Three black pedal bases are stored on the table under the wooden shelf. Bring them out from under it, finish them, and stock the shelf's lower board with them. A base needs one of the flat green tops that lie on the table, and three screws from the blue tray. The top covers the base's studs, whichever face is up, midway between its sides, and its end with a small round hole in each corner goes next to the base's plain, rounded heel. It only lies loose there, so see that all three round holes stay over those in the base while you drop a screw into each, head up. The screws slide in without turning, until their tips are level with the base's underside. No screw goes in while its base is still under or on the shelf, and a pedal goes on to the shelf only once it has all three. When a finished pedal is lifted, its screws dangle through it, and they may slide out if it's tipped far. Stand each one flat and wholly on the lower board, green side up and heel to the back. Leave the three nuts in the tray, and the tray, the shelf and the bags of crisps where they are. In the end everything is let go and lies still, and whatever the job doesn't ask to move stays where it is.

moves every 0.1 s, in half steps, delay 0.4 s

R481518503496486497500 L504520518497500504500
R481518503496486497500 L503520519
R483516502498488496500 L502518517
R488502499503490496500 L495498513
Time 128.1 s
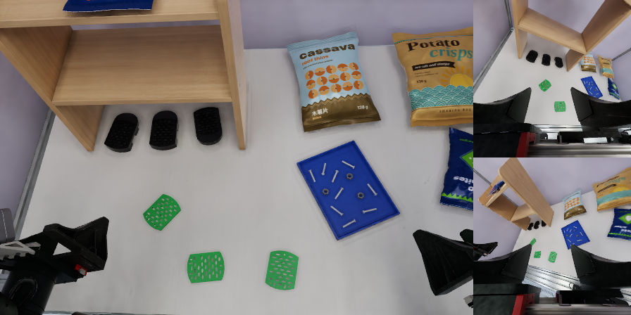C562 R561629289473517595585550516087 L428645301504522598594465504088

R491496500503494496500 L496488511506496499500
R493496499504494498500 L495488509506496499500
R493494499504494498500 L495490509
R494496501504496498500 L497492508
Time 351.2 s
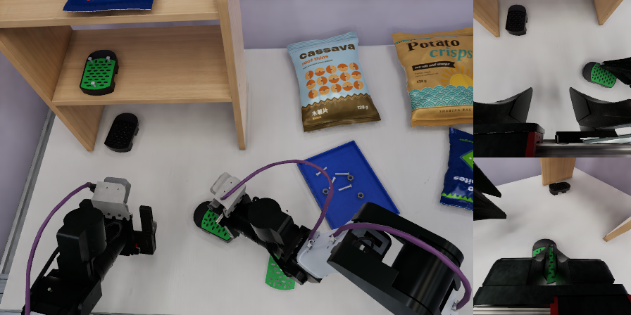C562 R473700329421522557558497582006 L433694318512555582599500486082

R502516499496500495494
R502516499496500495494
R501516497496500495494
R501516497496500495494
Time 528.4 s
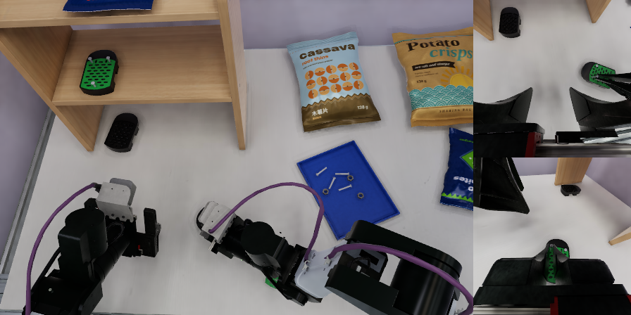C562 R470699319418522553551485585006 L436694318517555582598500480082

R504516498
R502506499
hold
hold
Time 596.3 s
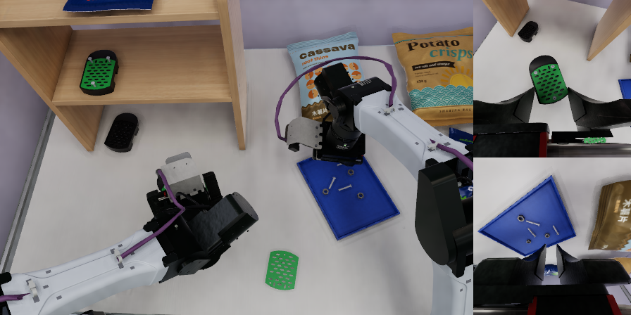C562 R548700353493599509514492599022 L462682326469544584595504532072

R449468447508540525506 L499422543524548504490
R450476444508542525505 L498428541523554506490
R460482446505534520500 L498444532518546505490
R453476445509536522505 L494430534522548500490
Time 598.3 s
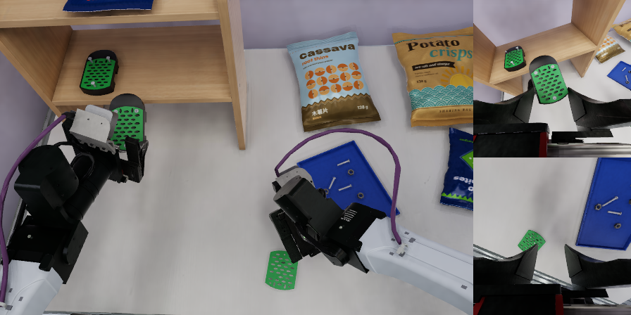C562 R521699307478588542590502544060 L439653346528519594594514469072

R503494479523552506505 L501490502
R505494484522546505505
R499490480523540502500
R497486481521532503500 L497504499
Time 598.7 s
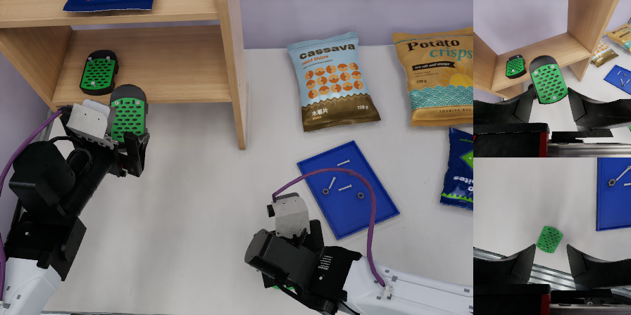C562 R512699297484582555598505521069 L441648347532513594593514466072

R505488491521526501500 L497506499
R510492497518520500500 L497506499
R511496499516516497500 L497506499
R508498498514512497500 L497506499
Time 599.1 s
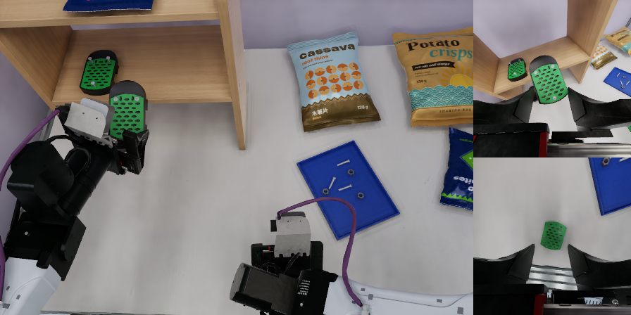C562 R510701292493578562600506503074 L441646348533511594593515466072

R505498497514510497500 L499506498
R507496496514508497500 L499506498
R509490500514506497500 L499506498
R510486502512504497500 L499506498
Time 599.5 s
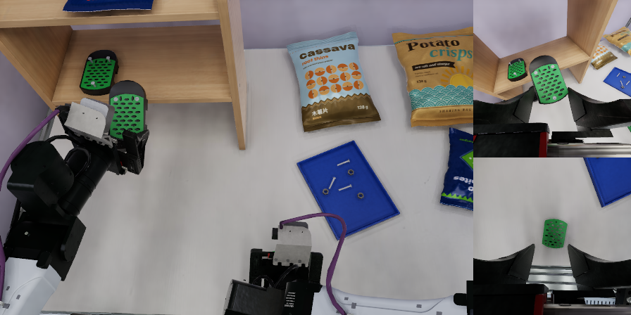C562 R510703290498575566600507494074 L441646348533511594593515466072

R509482505512502497500 L499506498
R509482505511500495500 L499506498
R509482505511500495500 L499504498
R511482504511500495500 L499504498
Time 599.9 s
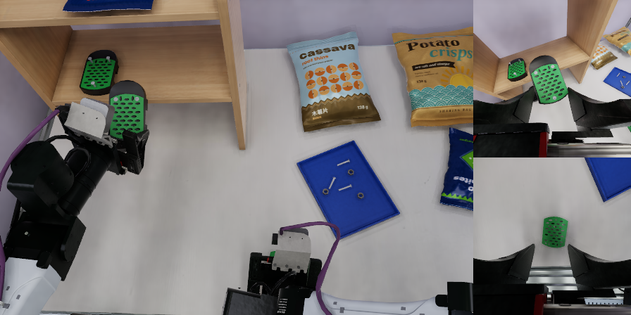C562 R509705289501575567599508490074 L441646348533511594593515466072

R509484505509500496500 L499506498
R508488503507500496500 L499504498
R504490503 L500506500
R501492502 L500506500
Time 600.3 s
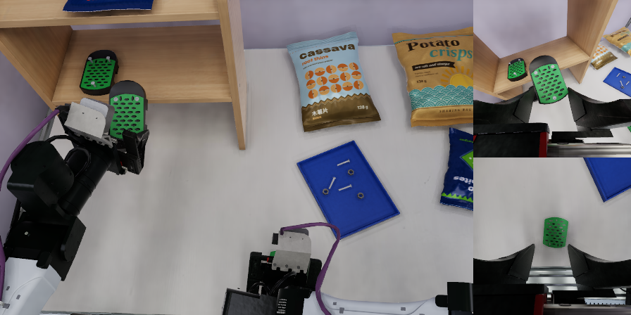C562 R509704289501574568599508490074 L441646348532511594593515466072

R497494499 L500506500
R496496500 L500506500
R496496500 L500504500
R497496499 L500504500
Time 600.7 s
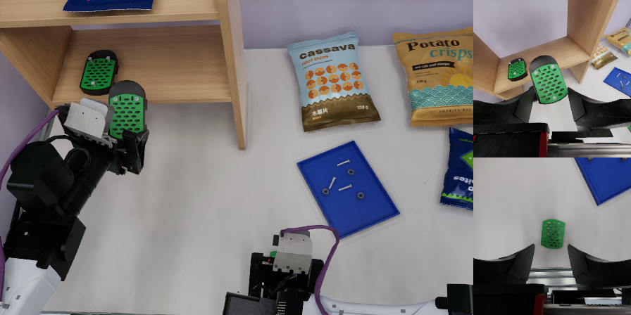C562 R510703290503571570599506490074 L441646348532511594593515466072

R497498499
hold
hold
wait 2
R504514513498506496500 L493508526494494510490
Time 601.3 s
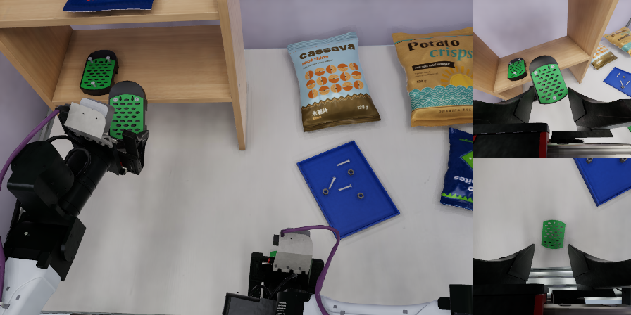C562 R510702290503571571599507490074 L441646348532512594593515466072

R505526529498512492500 L486514554488488521490
R508538539497516488500 L490508580486488520490
R510550544495520485500 L498482595493492517490
R514542533496516487500 L504468567501498511490
R510536520497510488500 L508456563507500505490
R507532510496506491500 L512460565506502504490
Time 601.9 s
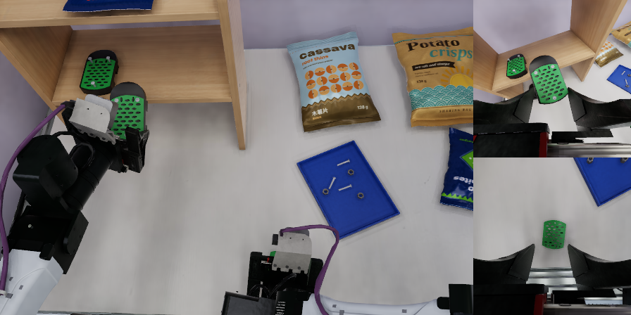C562 R510703291504571571599506489074 L439651351529519594594516468072

R506528508496504493500 L511466573
R508526507496504493500 L511470573504502503490
R507520505497504495500 L508474561
R507518505497502495500 L507470559506502504490
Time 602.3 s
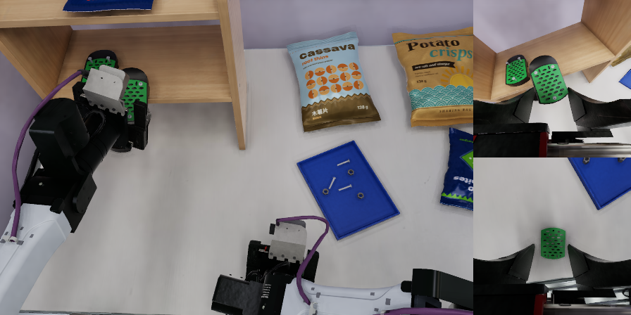C562 R510707295512571569598501482074 L439652362525526593594518470072

R507518505497504495500 L507478546505502502490
R507518505497504495500 L506484535504502503490
R506516504 L503486534
R506508504 L504488540504502503490
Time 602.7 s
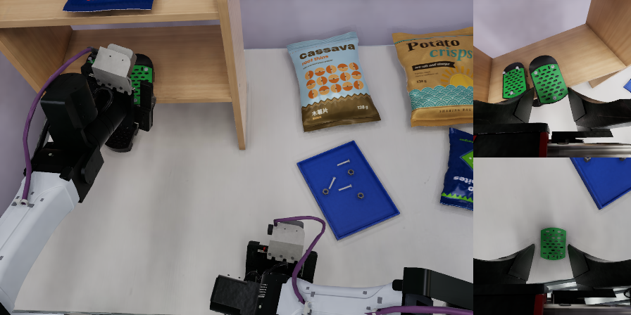C562 R510708295513571569598500482074 L440654372524529592594517470072

L506496544502502504490
L505502547497502504490
L503506538493502504490
L502510528487502504490
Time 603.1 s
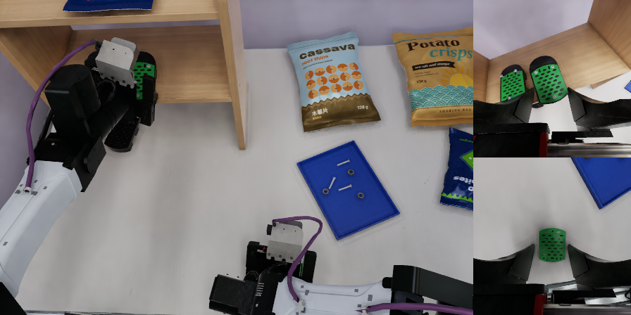C562 R511710296515571568598497481074 L440655374525532592594516469072

L500510522485502505490
L498510519485502505490
L497510517484502503490
L497510517484502503490
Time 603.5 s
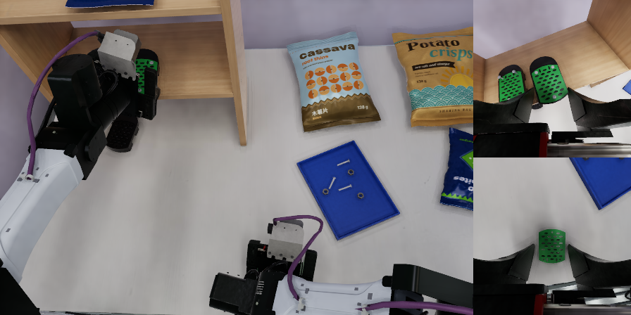C562 R511710296516571568598497480074 L441655377525536590594514468072

L498512514484502503490
L497512513484502503490
L497512513484500503490
L496512511482500504490
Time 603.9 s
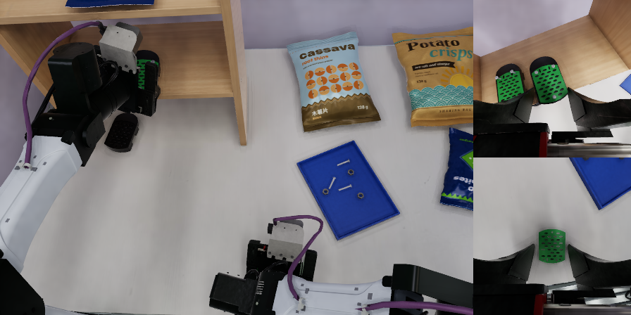C562 R511710296516571568598497480074 L441655377525543587594512467072

L496508515487500504490
L495504518491500504490
L497502521495502504490
L498500523
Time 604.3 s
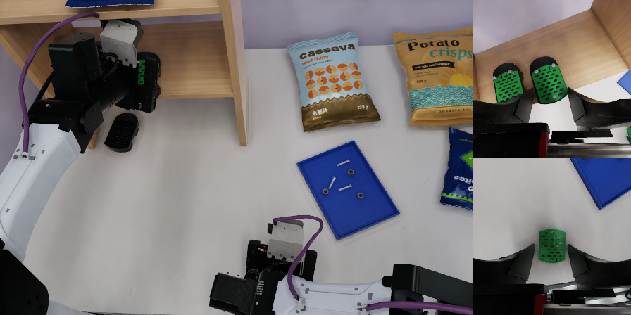C562 R511710296516572568598497480074 L441656377525550583594509466072

L498500523
L497502521
L497502521
L497502521
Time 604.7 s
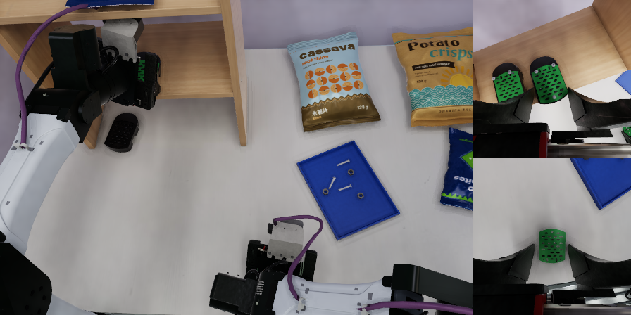C562 R511710296516572568598497480074 L441655378525554581594508466072

L497502521
L497502521
L497502521
L497502521
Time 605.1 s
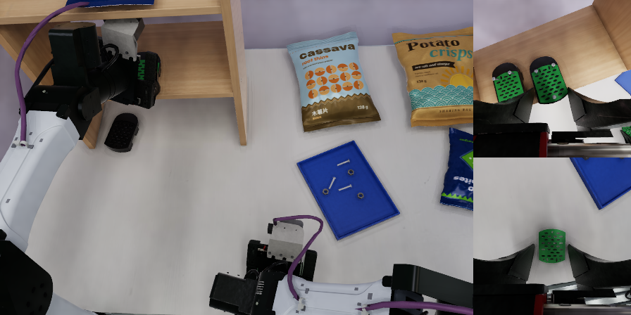C562 R511710296516572568598497480074 L441655378525555580594508465072

L497502521
L497502521
L497502521
L497502521
L497502521
R499500498500500500460 L497506521
R499500498500500500460 L497510521502500504490
R502500499500500500460 L497510521
R503500501500500500460 L497510521
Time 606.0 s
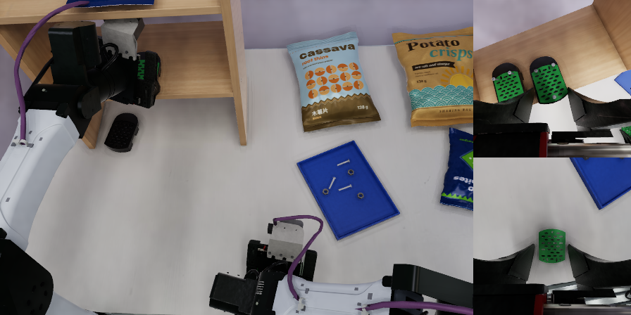C562 R511710296516572568598497480074 L441655378525555579593507465072

R503500501500500500460 L497510521502500504514
R503500501500500500460 L497510521502500504514
L497510521502500504513
L496502511
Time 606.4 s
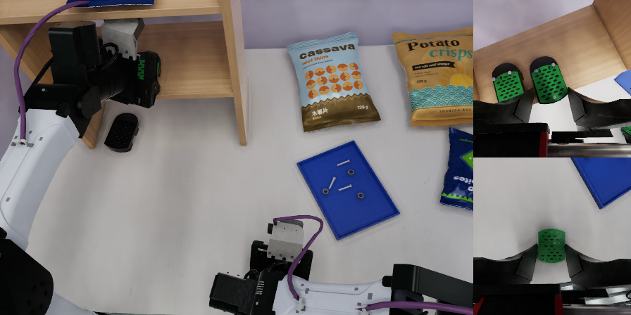C562 R511710296515572568598498480060 L441655378525555579593507465072

L496504502
L497504499
L497504499
L497504499
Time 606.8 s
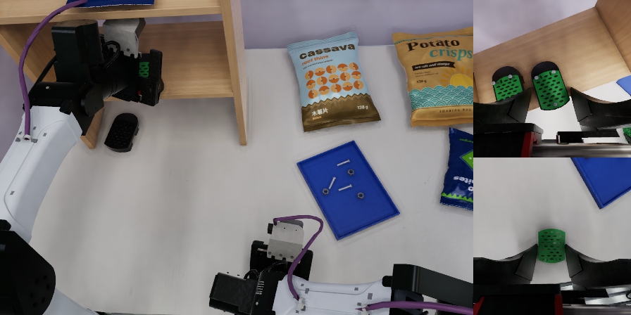C562 R511710296515572568598498480060 L441656381525554580594508466085

L497504499
L498504496
L498504496
R500480500503500505490 L499494485500500500500
R500462500504500513490 L499484476503500501500
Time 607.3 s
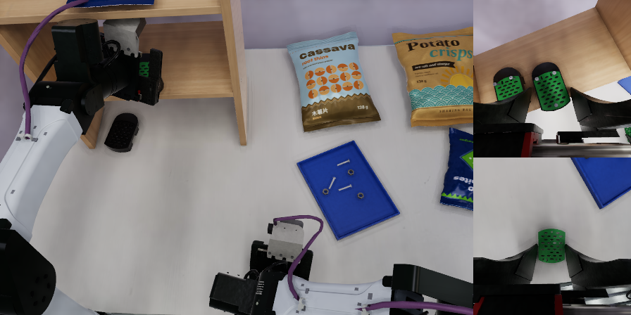C562 R511710296515572568598498480060 L441656381525554580593509465085

R498444501507500519490 L499484447
R495432503510500524490 L497484421504502500500
R493450504506500517490 L501482397
R497474504504500507490 L503480392505506497500
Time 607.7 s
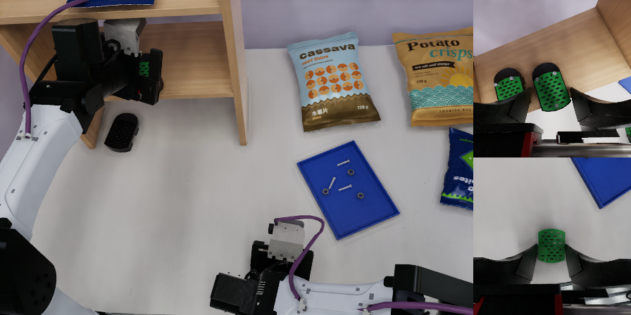C562 R511710296515572568598499480060 L441656381525554581593509465085

R499494503 L508478416507504496500
L502488419509504496500
L502500417511502495500
L499510416510502493500
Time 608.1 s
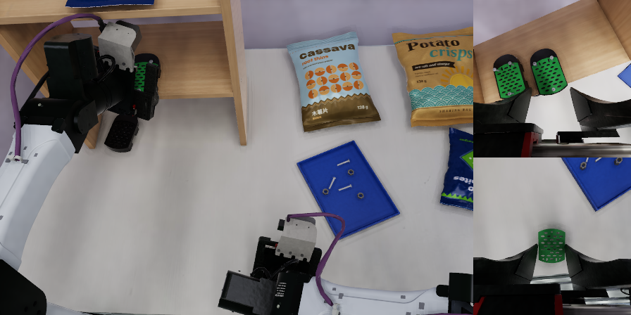C562 R510701296506571570598510480060 L439655371523555580593510466085

L490522447512498492500
L479532484513494491500
L471554505511490490500
L464566513508490489500
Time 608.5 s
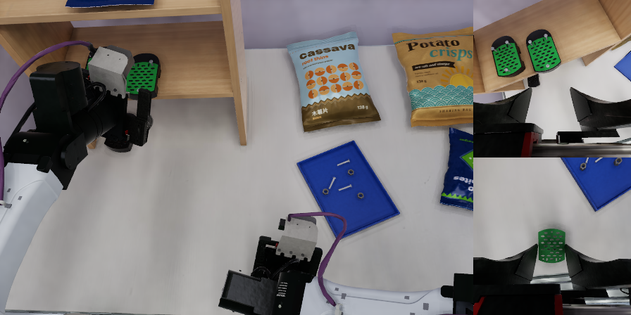C562 R511701296506571570598511480060 L438656357523555580593511466085

R497498504 L469560518512490488500
R497496504 L471554523514490487500
R495494503 L468554525514490487500
R495494503 L463550525514488487500
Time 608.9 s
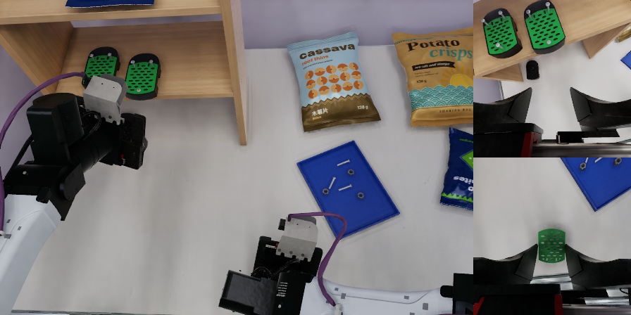C562 R511701295507571570598510480060 L433665352520555581595511470085

R495496503 L473528522515490486500
R499498503 L477532522515492486495
L479538521515492486495
L477550520514492487500
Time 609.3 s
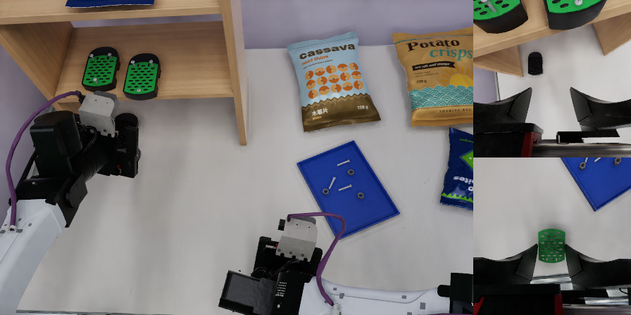C562 R511701295507571570598509480060 L425677353514556582597509477085

L475562517512490488500
L480554519514492488500
L485542519517494489500
L489530519517496489500
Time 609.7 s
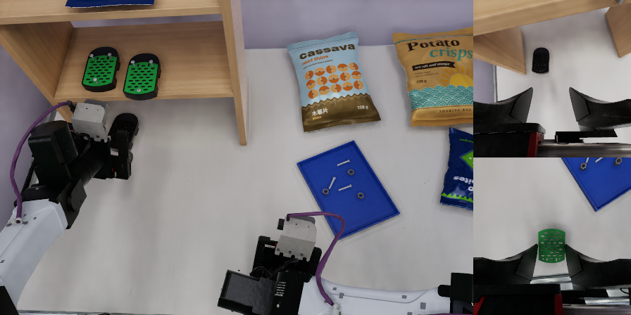C562 R510701296507571570598510480060 L418686354510555583599507484080

L495512518518498491500
L500506518518498491500
L502504513516500492500
L503506510513500491500
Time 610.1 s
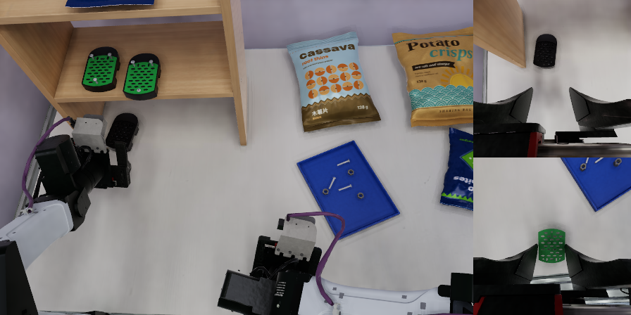C562 R510701296507571570598510480060 L413699355506556583599504490080

L503504505511500490500
L505502506511500490500
L504502505511500490500
L506506504509500491500
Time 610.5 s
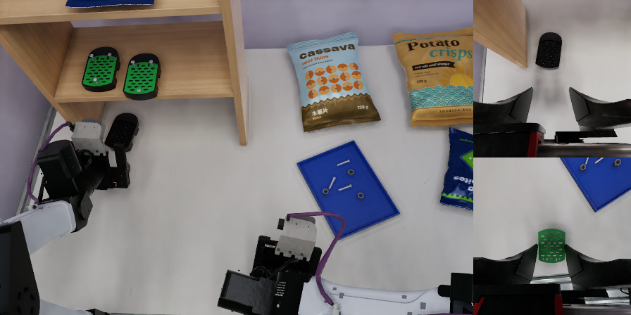C562 R510701296507571570598510480060 L411703356504554584600504492080

L507504501509500491500
L510498502509502491500
L512492501510502493500
L512490501510502493500
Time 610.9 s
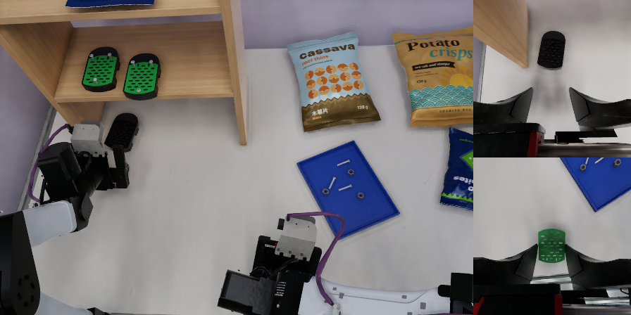C562 R510701296507571570598510480060 L409706357503553585600503494080

L513490498508502494500
L513492498507502492500
L513492498505502493500
L508490503506502495500
